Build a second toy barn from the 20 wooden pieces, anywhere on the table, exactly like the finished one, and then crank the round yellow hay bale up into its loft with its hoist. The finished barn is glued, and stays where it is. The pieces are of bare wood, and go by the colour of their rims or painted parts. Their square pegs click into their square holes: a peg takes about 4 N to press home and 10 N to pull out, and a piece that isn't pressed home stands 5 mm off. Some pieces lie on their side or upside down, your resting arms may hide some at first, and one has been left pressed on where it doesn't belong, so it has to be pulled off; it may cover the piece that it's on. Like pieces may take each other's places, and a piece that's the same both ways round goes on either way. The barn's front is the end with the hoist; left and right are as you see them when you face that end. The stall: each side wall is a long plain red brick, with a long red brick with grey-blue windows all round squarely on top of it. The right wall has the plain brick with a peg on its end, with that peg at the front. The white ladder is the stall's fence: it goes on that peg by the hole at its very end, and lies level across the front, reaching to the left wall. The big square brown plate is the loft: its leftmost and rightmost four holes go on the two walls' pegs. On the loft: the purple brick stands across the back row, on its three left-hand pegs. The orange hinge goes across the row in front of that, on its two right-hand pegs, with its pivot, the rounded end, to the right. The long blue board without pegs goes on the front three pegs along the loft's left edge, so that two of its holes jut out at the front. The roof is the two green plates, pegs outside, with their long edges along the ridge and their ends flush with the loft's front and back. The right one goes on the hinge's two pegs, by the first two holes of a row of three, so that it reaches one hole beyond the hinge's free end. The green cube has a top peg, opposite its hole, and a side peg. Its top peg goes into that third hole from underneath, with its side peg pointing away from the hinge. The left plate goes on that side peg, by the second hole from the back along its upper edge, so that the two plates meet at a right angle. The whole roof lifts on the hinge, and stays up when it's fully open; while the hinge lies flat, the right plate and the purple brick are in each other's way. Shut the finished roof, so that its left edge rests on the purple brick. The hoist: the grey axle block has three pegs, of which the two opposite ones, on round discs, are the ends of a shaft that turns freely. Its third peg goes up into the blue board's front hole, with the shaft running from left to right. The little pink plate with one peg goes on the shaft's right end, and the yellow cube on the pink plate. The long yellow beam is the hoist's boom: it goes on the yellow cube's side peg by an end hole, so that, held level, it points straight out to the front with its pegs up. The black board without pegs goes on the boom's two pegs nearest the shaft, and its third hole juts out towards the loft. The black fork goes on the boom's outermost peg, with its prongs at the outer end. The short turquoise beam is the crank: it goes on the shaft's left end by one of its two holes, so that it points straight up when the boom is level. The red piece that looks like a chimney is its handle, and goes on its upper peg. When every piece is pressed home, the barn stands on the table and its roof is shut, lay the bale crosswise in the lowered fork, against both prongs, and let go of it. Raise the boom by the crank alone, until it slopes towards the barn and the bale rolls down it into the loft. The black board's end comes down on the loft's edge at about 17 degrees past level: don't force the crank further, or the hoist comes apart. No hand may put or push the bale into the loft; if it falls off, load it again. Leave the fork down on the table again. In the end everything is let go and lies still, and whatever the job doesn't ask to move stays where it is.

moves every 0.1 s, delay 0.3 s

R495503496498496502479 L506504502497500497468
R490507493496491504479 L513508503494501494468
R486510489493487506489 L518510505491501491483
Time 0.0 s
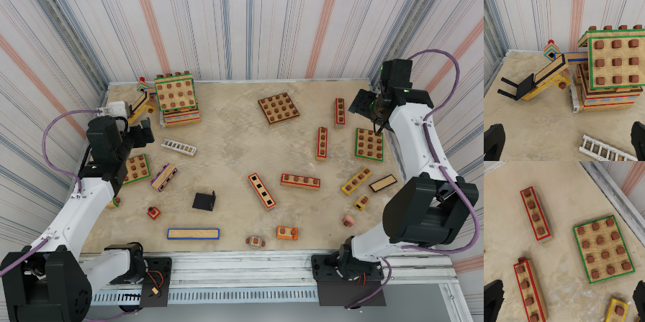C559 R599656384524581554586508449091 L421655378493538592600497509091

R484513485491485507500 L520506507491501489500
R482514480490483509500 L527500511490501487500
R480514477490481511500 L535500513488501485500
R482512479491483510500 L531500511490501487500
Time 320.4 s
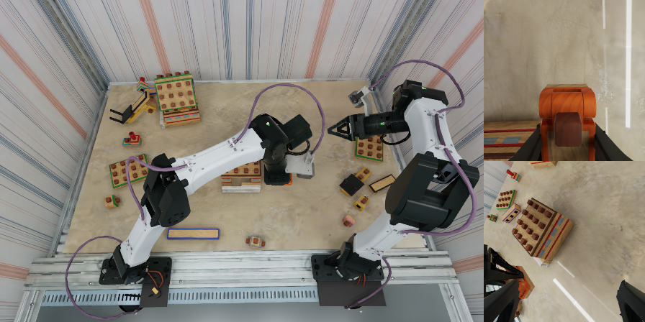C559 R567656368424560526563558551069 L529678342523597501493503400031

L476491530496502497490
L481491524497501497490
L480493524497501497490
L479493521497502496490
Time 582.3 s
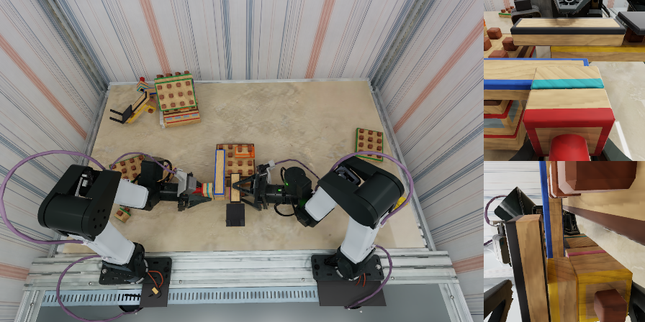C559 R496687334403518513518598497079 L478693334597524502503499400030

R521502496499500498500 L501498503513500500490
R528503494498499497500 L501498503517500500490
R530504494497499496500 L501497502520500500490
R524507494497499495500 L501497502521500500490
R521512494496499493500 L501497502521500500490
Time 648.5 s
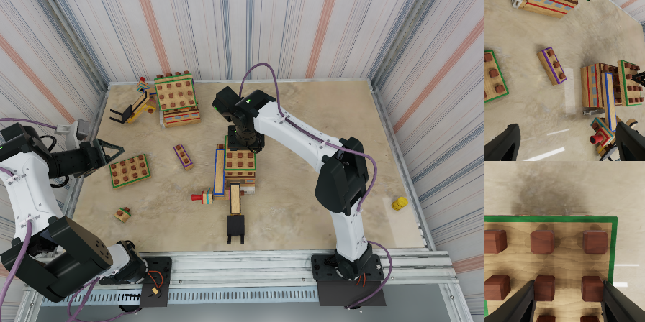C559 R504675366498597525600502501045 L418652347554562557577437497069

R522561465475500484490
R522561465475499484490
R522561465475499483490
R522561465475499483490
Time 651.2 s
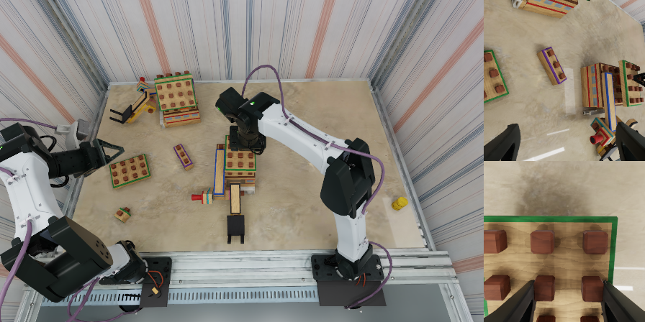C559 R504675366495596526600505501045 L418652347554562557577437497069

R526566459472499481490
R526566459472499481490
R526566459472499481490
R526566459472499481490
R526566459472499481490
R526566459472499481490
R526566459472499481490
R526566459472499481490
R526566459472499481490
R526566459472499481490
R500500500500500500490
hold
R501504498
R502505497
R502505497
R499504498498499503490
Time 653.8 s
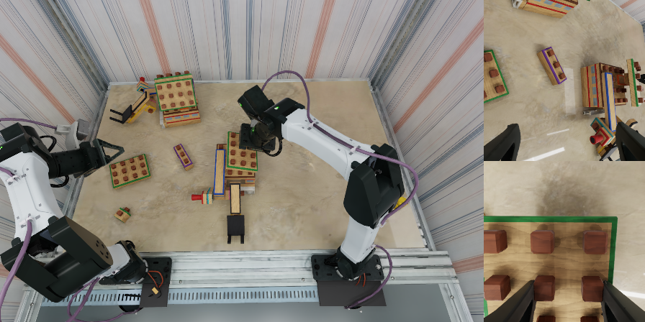C559 R506674366467591526594534501045 L418652347554562557577437497069

R497496502501497524490
R497496503501497524490
R496496503501497523490
R497496504501497524490
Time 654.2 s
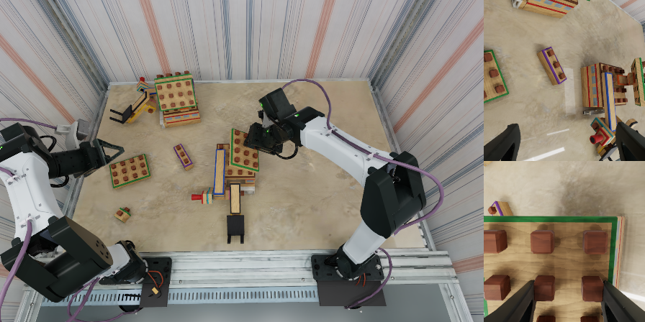C559 R508673366447581526584554501045 L418652347554562557577437497069

R497496504502497524490
R498495504502497525490
R499494503503497525490
R499494503503497525490
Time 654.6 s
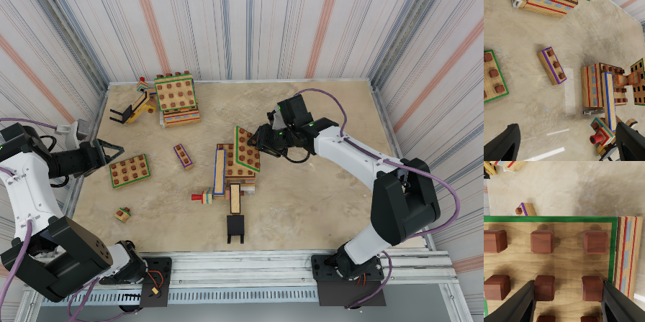C559 R510673366431567526570571501045 L418652347554562557577437497069

R500493503504497524490
R501492503504497524490
R502492503505496524490
R502490502505496525490
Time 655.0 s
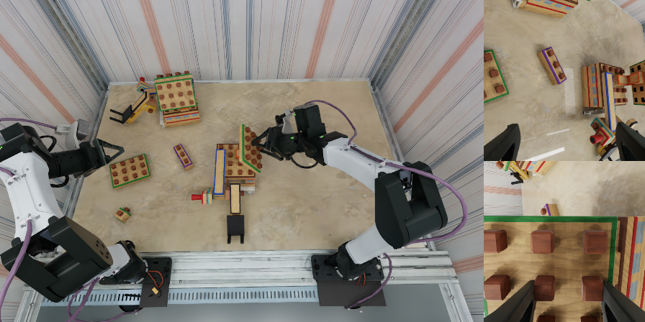C559 R512673366417550526552586501045 L418652347554562557577437497069

R502490502506495526490
R501488501506495527490
R502487500507494527490
R500491499506495521490
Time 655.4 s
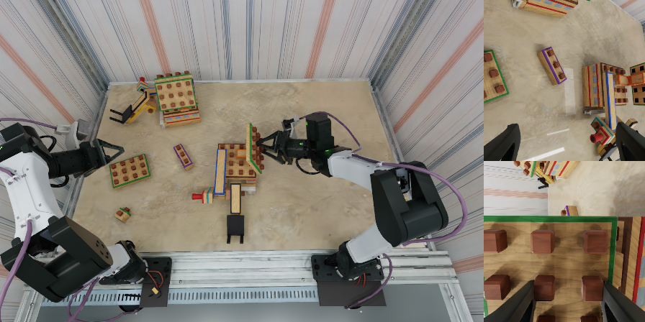C559 R515674365409531528533595501045 L418652347554562557577437497069

R499494499505495515490
R499496499504496511490
R498499499503496508490
R498501498503497507490
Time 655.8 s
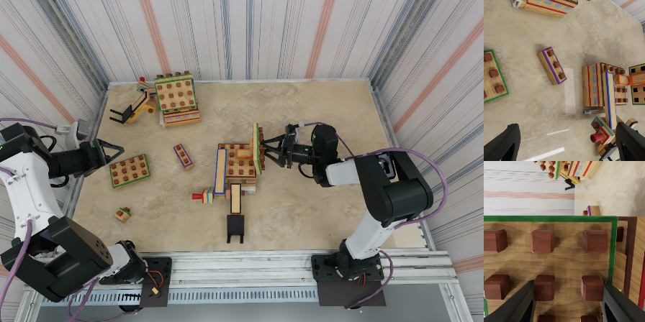C559 R517675366405513527513599500045 L418652347554562557577437497069

R499503498502497506490
R499506498501497505490
R499507498500497504490
R499507498500497503490
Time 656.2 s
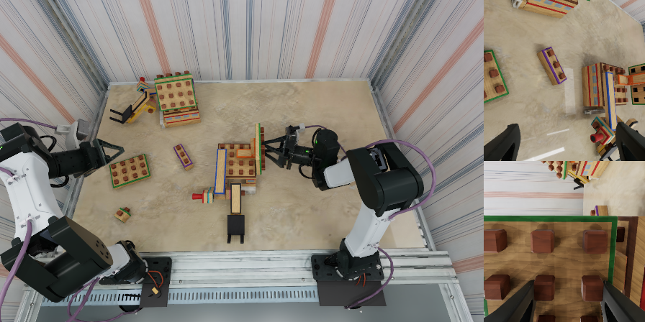C559 R517675366404507527508600501045 L418652347554562557577437497069

R498507497
R498507498
R498507498
R498507497
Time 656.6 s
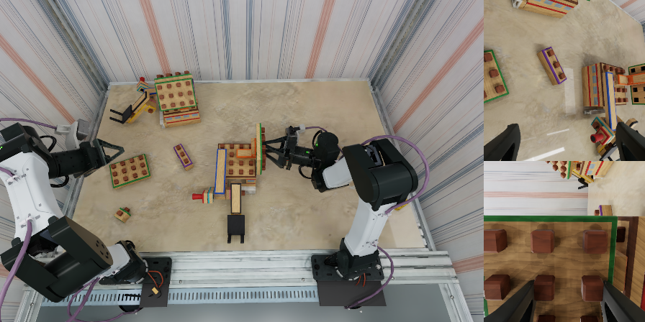C559 R517676366404504526505600501045 L418652347554562557577437497069

R498507498
R498506498
R498506498
R499506498
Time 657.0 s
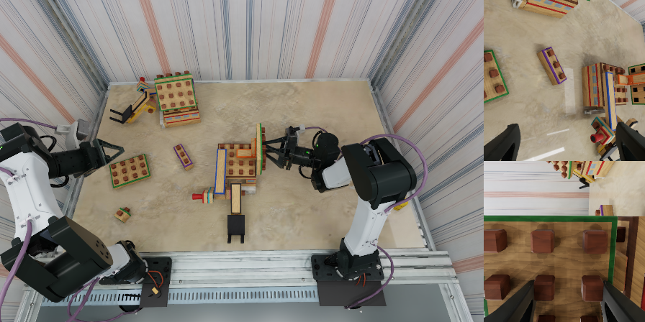C559 R517676366404503526503600501045 L418652347554562557577437497069

R499506498
R499506498
R499506498
R500506499 L500506503496499501490
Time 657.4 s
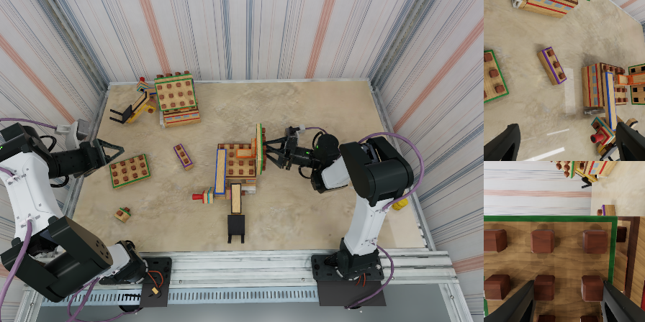C559 R517676366403502526502600502045 L418652347554562557577437497069

R500505499 L501512505491498502490
R499505499 L500517508487497503494
R499505499 L499520510485496504500
R500506499 L499524514482494506500
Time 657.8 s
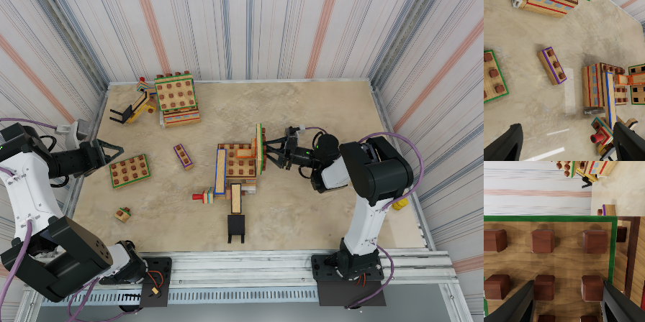C559 R517676366403502525502600502045 L418653347553563556577436498060

R500505499 L501525518480494509500
R500505499 L503527522480493512500
R500505499 L503528524480491514500
R500505499 L503529525481489517500
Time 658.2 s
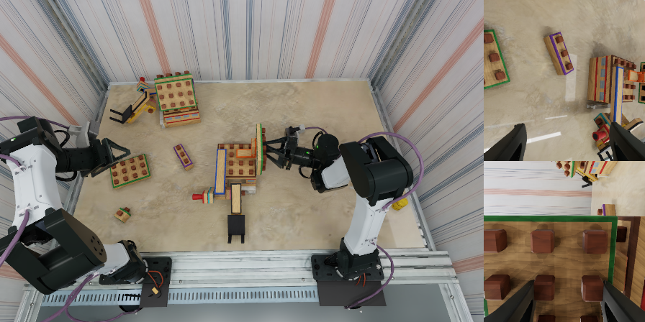C559 R517676366403502525502600502045 L421660350552573543578438510060

R499505499 L503529527482487519500
R499505499 L505529529485486521500
R500505499 L506528530488484523500
R500505499 L509526531492483524500
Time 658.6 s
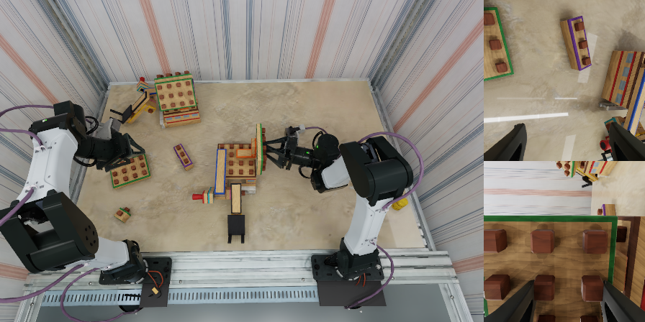C559 R517676366403502525502600503045 L426670356542587527584451524060

R500505499 L511524533495482525500
R500505499 L504516528499485520500
R500505499 L506514528502485520500
R500505499 L510513528504485520500
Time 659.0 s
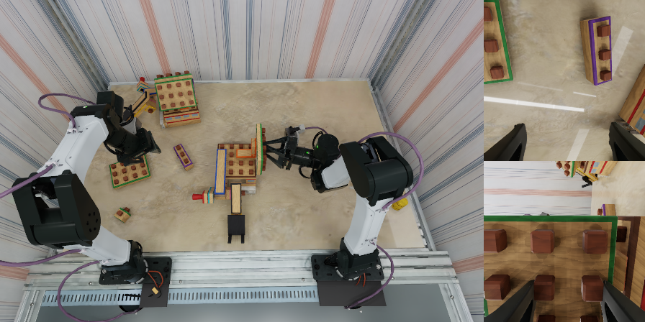C559 R517676366403502525502600503045 L434680362523596516589472536060

R500505499 L510511527505486519500
R500505499 L514510524506489517500
R500505499 L510507521507489515500
R500505499 L509505521508490514500
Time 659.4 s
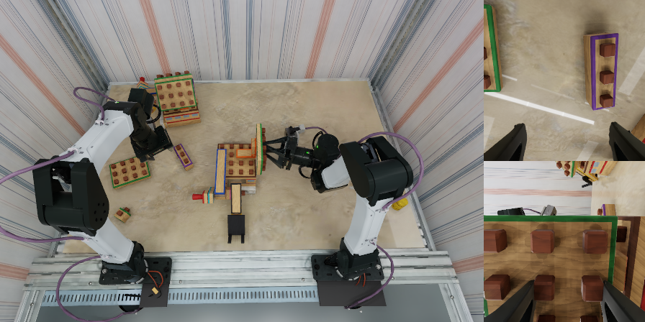C559 R517676366403502525502600503045 L439685366509598515589485543060

R500505499 L509504519508492512500
R500505499 L504502517507493510500
R499505499 L502501515506494509500
R499505499 L501500514506496508500
